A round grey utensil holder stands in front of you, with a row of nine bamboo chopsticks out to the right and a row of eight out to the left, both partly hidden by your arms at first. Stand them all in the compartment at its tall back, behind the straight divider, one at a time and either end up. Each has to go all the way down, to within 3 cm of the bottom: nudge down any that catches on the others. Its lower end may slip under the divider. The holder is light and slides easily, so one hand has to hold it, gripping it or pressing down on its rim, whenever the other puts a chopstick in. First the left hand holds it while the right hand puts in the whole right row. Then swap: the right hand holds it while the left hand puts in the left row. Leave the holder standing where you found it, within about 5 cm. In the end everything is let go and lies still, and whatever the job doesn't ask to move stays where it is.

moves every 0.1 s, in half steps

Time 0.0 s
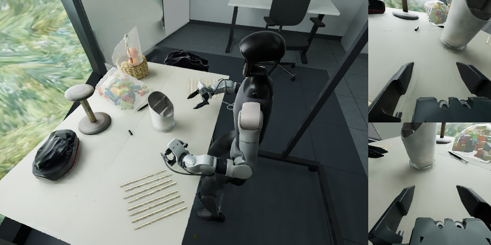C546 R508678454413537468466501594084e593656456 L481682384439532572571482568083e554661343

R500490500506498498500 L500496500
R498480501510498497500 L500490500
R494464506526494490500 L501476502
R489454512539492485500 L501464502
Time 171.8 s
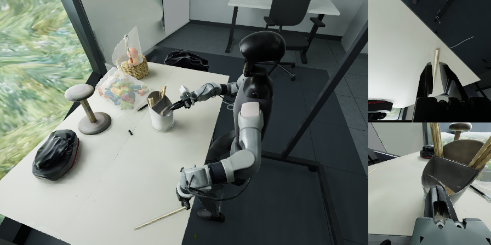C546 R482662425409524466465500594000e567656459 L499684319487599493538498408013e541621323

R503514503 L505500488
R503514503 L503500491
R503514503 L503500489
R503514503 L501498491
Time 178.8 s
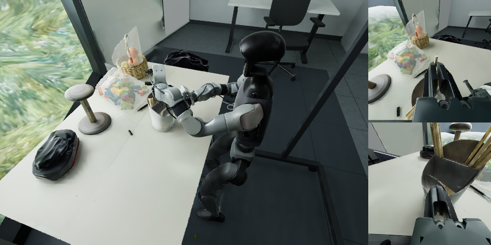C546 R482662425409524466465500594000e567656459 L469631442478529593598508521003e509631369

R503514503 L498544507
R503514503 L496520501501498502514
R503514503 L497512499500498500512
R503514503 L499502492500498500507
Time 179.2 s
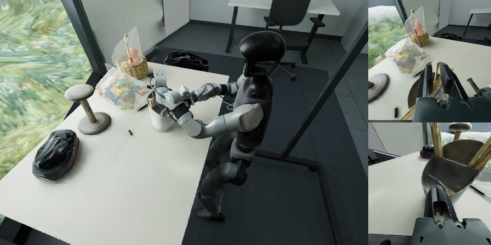C546 R482662425409524466465500594000e567656459 L469634442477530593597509521013e510634369

R503514503 L502498487
R503514503 L507492470
R503514503 L509484457
R503514503 L516476440
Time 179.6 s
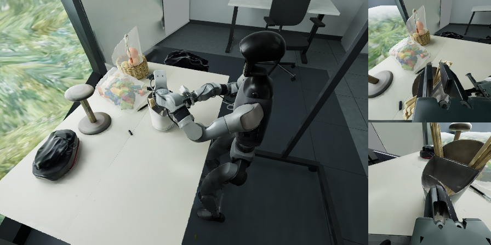C546 R482662425409524466465500594000e567656459 L469633436476531592597511522013e510634364

R503514503 L522472430
R503514503 L525472422
R503514503 L527474422
R503508503 L527476422504504499528
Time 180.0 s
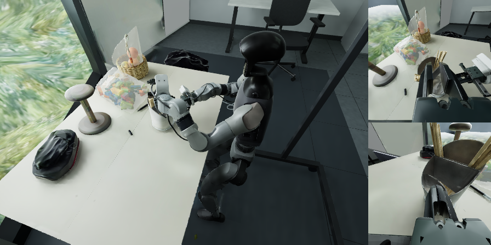C546 R482662425409524466465500594000e567656459 L472630422476531592597510522020e513634353

R503502503 L526478424504502499528
R506486506 L523482434504502499540
R509468508 L519486441504502499532
R524452517 L514490453504502499529
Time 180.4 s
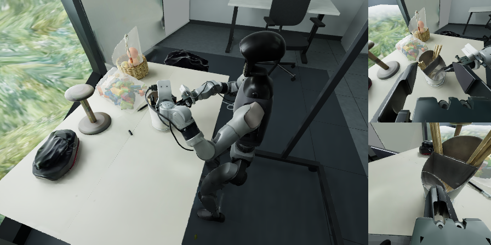C546 R484661427410530467466501594000e567655460 L476628411476531592597510522071e517634345

R539438523497500505500 L512490460504500501515
R550446530496498508535 L508492472504500501507
R553460535496498508535 L506492479
R547466535496498508540 L502494487
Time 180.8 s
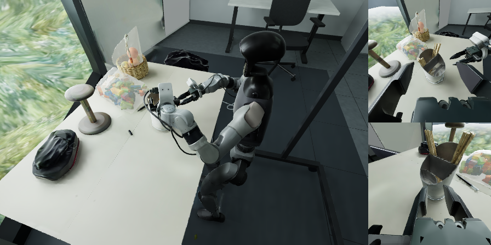C546 R493657433411531468467501594036e575653465 L477627406477530593597510521082e519634341

R541468529497498509540 L501498491
R529470524497498509540 L500500494
R523474520497498509524 L498500494
R513474515497498509509 L498500494
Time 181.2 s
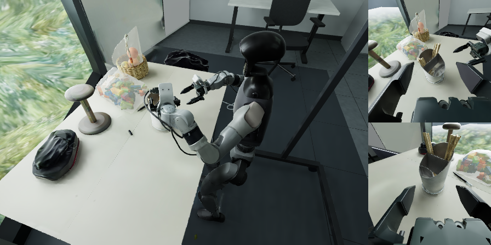C546 R499656438410530467466501594082e582651467 L477627406477529593597510521082e519634341

R507478508498498507500 L498500494
R501480504498500507500 L498500494
R500484500498500507500
R500486500
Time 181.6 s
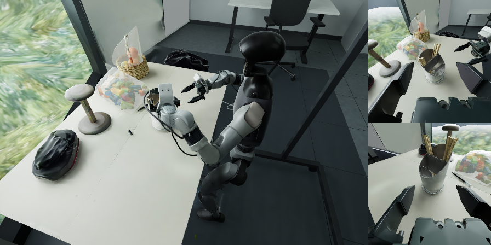C546 R500655439410529467466502594083e584650467 L477627406476529593597510522082e519634341

R498484501498500507500
R497486499
R498490501
R498494501
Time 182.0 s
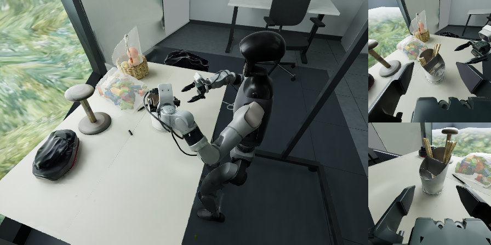C546 R500653439410527467466501594083e584650467 L477627406476529593597510522082e519634341

R500496500
hold
hold
hold
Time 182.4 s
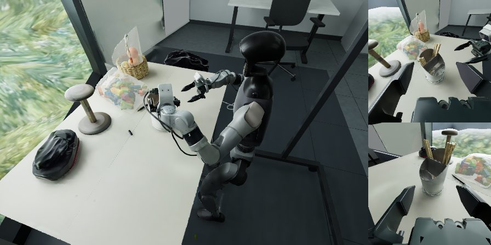C546 R500653439409526467466501594083e584650467 L477627405476529593597509522082e519634341

hold
hold
hold
hold
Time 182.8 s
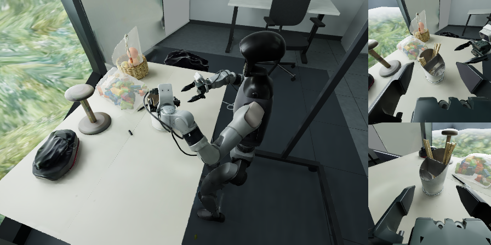C546 R500653439409526467466501594083e584650467 L477627405476529593597509522082e519634341

hold
hold
hold
hold
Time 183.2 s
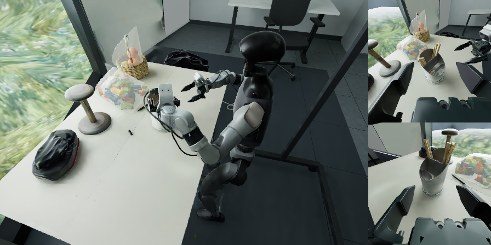C546 R500653439409526467466501594083e584650467 L477627405476529593597509522082e519634341

done
